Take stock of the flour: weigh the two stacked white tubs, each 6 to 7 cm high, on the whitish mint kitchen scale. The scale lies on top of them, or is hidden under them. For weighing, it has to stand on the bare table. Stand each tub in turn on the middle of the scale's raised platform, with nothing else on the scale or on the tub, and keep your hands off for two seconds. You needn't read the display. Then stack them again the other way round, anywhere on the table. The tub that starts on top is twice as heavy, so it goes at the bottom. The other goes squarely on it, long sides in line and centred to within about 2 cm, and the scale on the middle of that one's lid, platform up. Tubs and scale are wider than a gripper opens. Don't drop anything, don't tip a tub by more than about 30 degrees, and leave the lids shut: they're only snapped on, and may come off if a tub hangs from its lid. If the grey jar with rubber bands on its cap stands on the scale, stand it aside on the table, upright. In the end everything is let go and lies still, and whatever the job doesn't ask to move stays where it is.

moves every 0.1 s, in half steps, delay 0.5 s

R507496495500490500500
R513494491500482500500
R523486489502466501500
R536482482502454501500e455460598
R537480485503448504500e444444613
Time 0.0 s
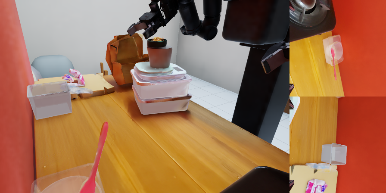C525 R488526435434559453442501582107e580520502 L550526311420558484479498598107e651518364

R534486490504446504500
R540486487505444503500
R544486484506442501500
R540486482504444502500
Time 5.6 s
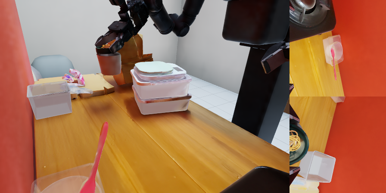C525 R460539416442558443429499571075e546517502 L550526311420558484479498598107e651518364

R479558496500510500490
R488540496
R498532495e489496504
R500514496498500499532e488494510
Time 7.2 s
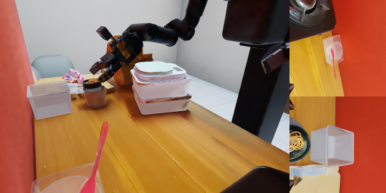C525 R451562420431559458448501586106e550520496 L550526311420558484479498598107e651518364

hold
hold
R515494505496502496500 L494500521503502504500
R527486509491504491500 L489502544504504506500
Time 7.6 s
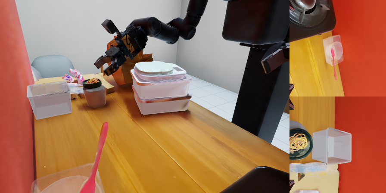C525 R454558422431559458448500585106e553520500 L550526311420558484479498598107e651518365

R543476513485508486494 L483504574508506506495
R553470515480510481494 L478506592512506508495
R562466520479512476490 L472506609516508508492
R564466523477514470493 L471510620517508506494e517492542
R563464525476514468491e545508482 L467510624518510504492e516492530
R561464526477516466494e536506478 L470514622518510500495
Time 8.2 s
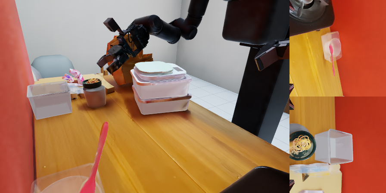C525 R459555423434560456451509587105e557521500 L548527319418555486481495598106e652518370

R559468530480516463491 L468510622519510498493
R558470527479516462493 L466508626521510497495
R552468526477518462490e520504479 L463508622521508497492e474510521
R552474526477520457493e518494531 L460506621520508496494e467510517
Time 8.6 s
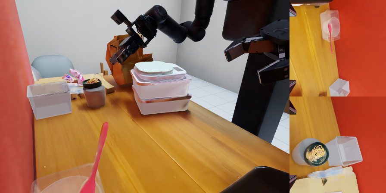C525 R473548426444566450462534586095e567523496 L541528341415552496486484598097e652519379

R559488530481518453491 L462512615520510492492
R563492530482516451494 L459508622522510491495
R565492526483514453491e537476572 L458508615522510491493
R563492525485514454493e541468579 L461512604521510490495
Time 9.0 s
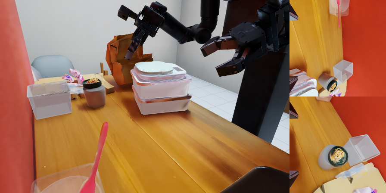C525 R486541431457571444484555582084e573524491 L535530366416554508490470595089e649520386

R556498522489510463493 L469510580515506492495
R541502516493508474500 L476508562510504494500
R521502508496506487500e515482532 L486502533506504496500
R507502504e504486529 L494498513e495502488
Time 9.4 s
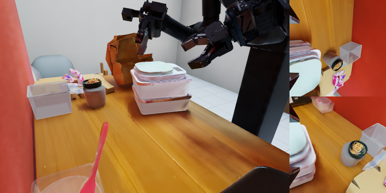C525 R499536436477573436520568570073e579521500 L526533393422558523493455589080e640522388

R507504504
hold
hold
hold
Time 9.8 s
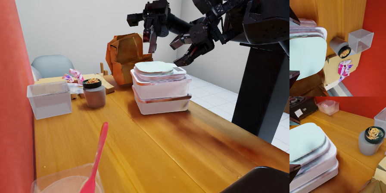C525 R505535439485572432534568565068e583518507 L523534403425559530494449586076e635524386

hold
hold
R491514496508504502493 L487514500500500496500
R483530494516510504493 L475528501503500490500
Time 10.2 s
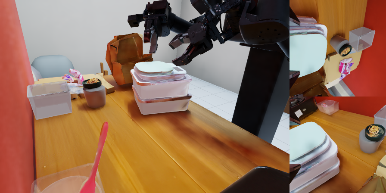C525 R506536439485573433534567566068e584517509 L522534403425559530494449586076e633524385

R476540486521516506485e496502498 L461540503505502485500
R472546484524520505489e493502501 L453548501504502482500
R488540480519512503487 L458540504504500488500
R494532477508506502492 L468530511e475502465
R499518479503502499491e487496518 L483520516e491500464
R504510482501500498494e480488535 L496512518
R511504487502498501492 L497502519
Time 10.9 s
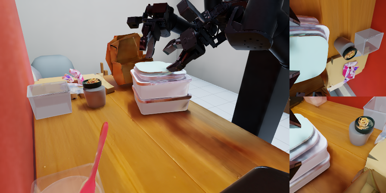C525 R501545439475582449540557572054e583517508 L516543403432566532489448585076e627525381

R512502490500498500495 L496498516e494500477
R512500490498500499492e492488525 L498496517e494500468
R513498487498500499493e489486530 L500496522
R515498487500496500495 L502494523
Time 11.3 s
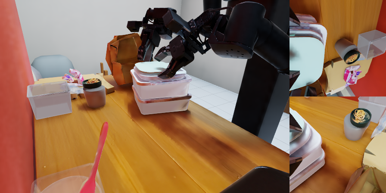C525 R500549435473584453542554573043e582517509 L512547406433566533488447584076e622526375

R513496487 L503492521e493498470
R512492486 L504488520504504500500e491496460
R512488486e488494514 L504486520503506499500
R508482484e483494516 L500478518504506500500
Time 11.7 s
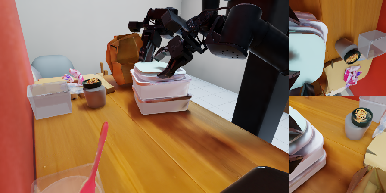C525 R501549434472584454543554573036e581516512 L511547407432567530486449585077e622526371

R506478483 L498474517505506503500e487496469
R502472479496496500500 L494466513505504503500e483494458
R499464475496496500500 L495466511504506502500
R496460473495496502500 L494460508505506503500
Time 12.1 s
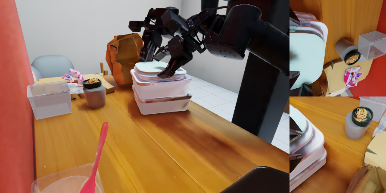C525 R501549434472585455543553573035e579515515 L511547406433568529485450585078e621525366

R496456469495496502500e462500504 L493456505505504503500
R499470475496498500500e470498507 L495466511505504503500e485494477
R504484482495496502500 L498480517505504503500e491494478
R507492486496496500500 L503490521504506502500
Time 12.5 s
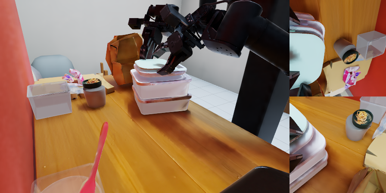C525 R501545433473585455543552574035e576514516 L510543406433569530486449585078e618524361

R507492486496496500500 L504492522504506502500
R507492486496496500500 L504490522505506503500
R507492486496496500500 L504490522505506503500
R507492486 L504490522505506503500
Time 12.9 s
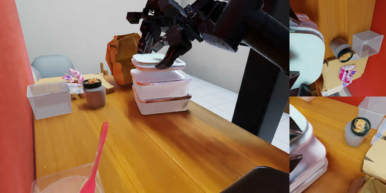C525 R499541431472585455543553573035e572514516 L508538403433568529485449585078e615523358

R507492486 L504490522505504503500
R507492486 L504490522506504501500
R506494487 L506492523506506501500
R506494487 L504492522506506501500
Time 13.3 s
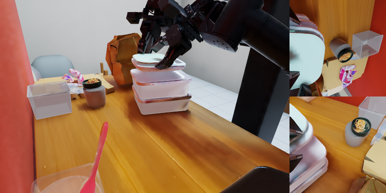C525 R500541431473585455543553573035e572514516 L508538403433568529486450585078e615523357

R506492487 L504490522506506501500
R506492487 L504490522505504503500
R506494487 L504490522505504503500
R506494487 L504490522506506501500
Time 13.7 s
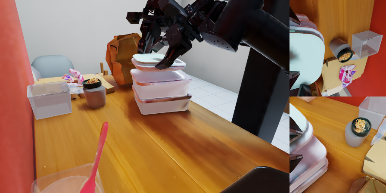C525 R500541431473585455543553573035e571514516 L508538403433568529486450585078e615523357

R506494487 L504490522506506501500
R506494487 L504490522506506501500
R506494487 L504490522505504503500
R506494487 L504490522505504503500
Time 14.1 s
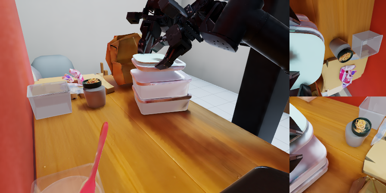C525 R500541431473585455543553573035e571514516 L508538403433568529486450585078e615523357

R506494487 L504490522506506501500
R506494487 L504490524506506501500
R506494487 L504490524506506501500
R506494487 L504490522505504503500
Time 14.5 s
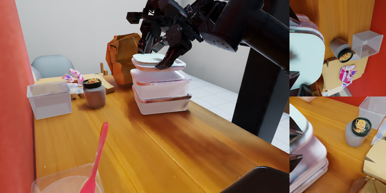C525 R500541431473585454543553573035e571514516 L508538403433568529486450585078e615523357

R506494487 L504490522505504503500
R506494487 L504490522506506501500
R506494487 L504490522506506501500
R506494487 L504490522506506501500
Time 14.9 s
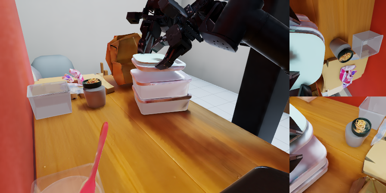C525 R500541431473585454543553573035e571514516 L508538403433569529486450585078e615523357

R506494487 L504490522505504503500
R506494487 L504490522505504503500
R496494469496494500500 L494490508506502501500
R482494451496490500500 L481490493506500501500
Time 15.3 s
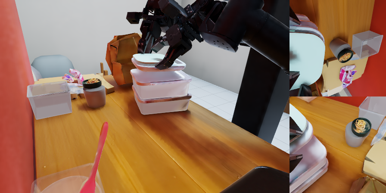C525 R500541431473585454543553573035e571514516 L509538403433569529486450585078e615523357

R462490420496486500500 L464488464505496503500
R447490400496482500500e386512445 L452488444505492503500e473484460
R438484386495480502500e377504438 L446488433505490503500e471480454
R434484386494480504500 L446486435505490503500
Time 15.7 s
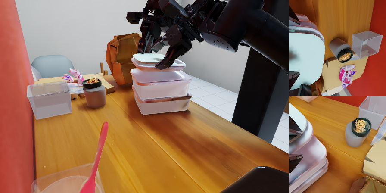C525 R499541430473585455543553574035e568515515 L508539402433569528485450585078e614523356

R434482386494482504500 L446486435505490503500
R437482385495482502500 L442486433505490503500
R438482384495480502500e401468417 L443488431504490504500
R438480384495480502500e403458418 L441486430504490504500
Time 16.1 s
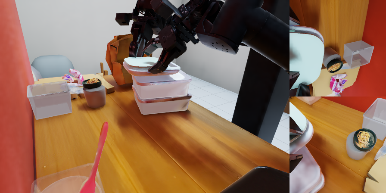C525 R489542415478585453537552577035e552517505 L499539388431569522477450584079e610521351

R442490393495482502500 L446496437505490503500
R446498397495484502500 L447506440504490504500
R465526422496486500500 L462532463504494504500e485486486
R481544444496490500500 L474552480e493492492
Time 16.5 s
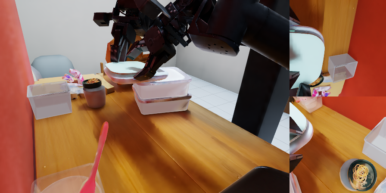C525 R473542394484585450527552581035e531513488 L487539368429569515468450580079e603517345

R498560468498494499500 L490568502
R506560479 L497566510
R509564487 L501568516
R511566487 L502570519
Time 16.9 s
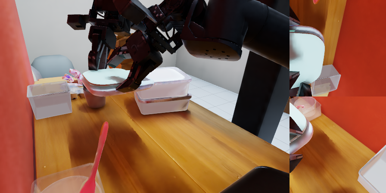C525 R462546380487584448520554582035e520508477 L478542355427567509463448577079e599514342

R511566487 L502570519
R511564487 L500570518
R511558487 L500566518
R509552487 L500560518
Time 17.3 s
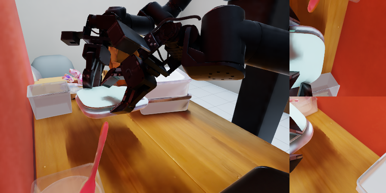C525 R461560377487584448519554582035e518506472 L477557353426567510463449578078e599514342

R507538486 L498544517
R507524486 L498530517
R508508484 L496510513
R508498484 L494500513
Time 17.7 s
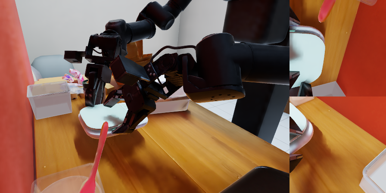C525 R461576377487584448519554582035e519505468 L478573353427567510463448577078e599515345

R500492491496496498507e487488500 L498496504
R493492496496496498507e483484503 L507496495e507494481
R488486505499498502509 L514490489e516494477
R487480513501500503506 L517486484
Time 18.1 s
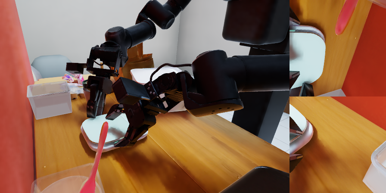C525 R461582378488585448519553582035e518504465 L478579354427568510463448577078e598516346

R494466517500500500506 L517468493
R503452517 L521456497
R505452512 L516452504
R507460508 L513460504
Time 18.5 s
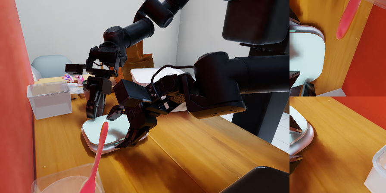C525 R460580377489584447518554582043e516503467 L480577352426567512464447577076e600515343

R504478504 L507478504
R501492503 L504494502
R499500502 L504502502
hold
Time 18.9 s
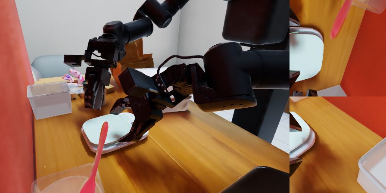C525 R460572380489584447518554582047e516504471 L483570351427567511464448577076e603515341

hold
hold
hold
hold
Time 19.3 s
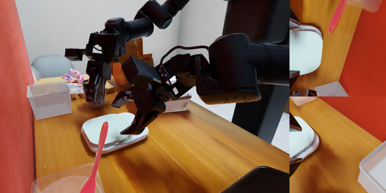C525 R461570381489584447518554582048e517505475 L483567352426567512464447577076e606515340

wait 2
R512488508498498504500 L509490509500502500500
R522476518496494507500 L518480518499506502500
R542462541494490513500 L534462535500512504500
R556450557494488517505 L546450546500516504500
R568448565494486517507 L552444553500520504500
R573448568493484519506 L554444552501522507500
R574450571493484519506 L556446553501522507500
R576452572493484519500e554488603 L560450555499520506500e543498495
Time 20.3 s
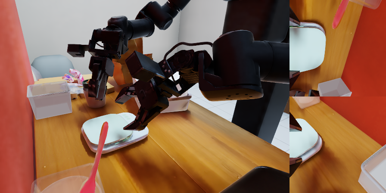C525 R465564384487581443511558581048e520506483 L487563356426566515469447579076e609514338

R578456573492484521505e558478603 L559454556501520507500e541498498
R581462574492484521500 L559458556502522505500
R586474579495484520505 L562466556502524505500
R588482580495482520500 L561472557501524507500
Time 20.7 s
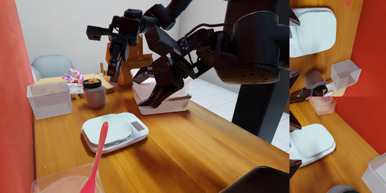C525 R478551396482575437494563577055e528506504 L498551367427563527483445582076e618513335

R593498582496482521506 L565490557501522507500
R594512585496482521505 L566502560501524507500
R601526584497480519506e572410574 L568514561502524505500
R602534587498482517500e585422558 L566516560502524505500e540496509
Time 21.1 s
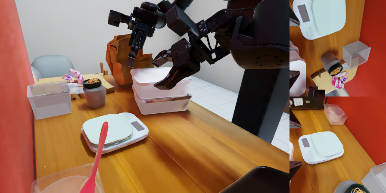C525 R492540409477567429475566570060e538498525 L510542379429559539499444583076e626512333

R598536585497486514505 L564520559503522504500e538498513
R597538582498486513500 L562520556504522504500
R580534567498490508500 L550518543503518504500
R559528552499494506500 L539518533502512501500
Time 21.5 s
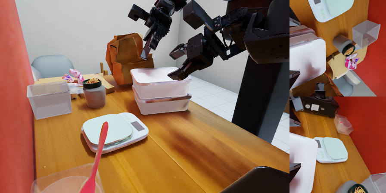C525 R508539424475557422452563561066e550482543 L523541391434554551517444581076e634509331

R530516529 L520508519502506501500
R513508511e522498500 L509504509
Re513502500
hold
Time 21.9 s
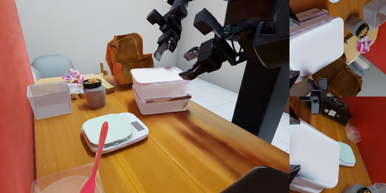C525 R524543438477551417437557553071e565471550 L535544401440551562531444577076e640508332

hold
hold
R494512495501500498500 L491516500501502498500
R486528493500500496500 L483530498502502496500
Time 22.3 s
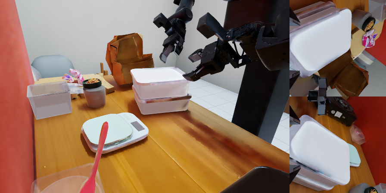C525 R528546442477551417436556553071e571468551 L537545404442551564533443575076e642508332

R479548489501500494500 L470546494501502494500
R472556484504502493500 L464554495502502492500
R471550478503502495500 L462548501501500494500
R472540475499500497500 L465542507500502496500
R482526473 L474524516
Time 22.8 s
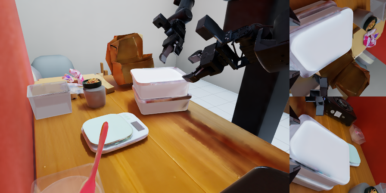C525 R526548441477551417437558553071e570471550 L536549404443551565533442575076e640509333

R489512472 L479512519
R496504476 L487504518
R501502480 L492502516
R506500483 L495498515
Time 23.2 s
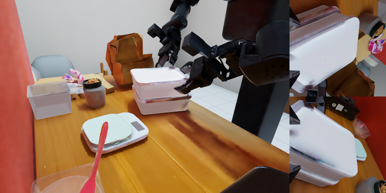C525 R522559438479554418440559554071e566480547 L530559404447553566531440573076e633513336

R508498484 L498496517
R512496481 L497494519e499510520
R515492479 L499492524e498512521
R516490481 L502490523
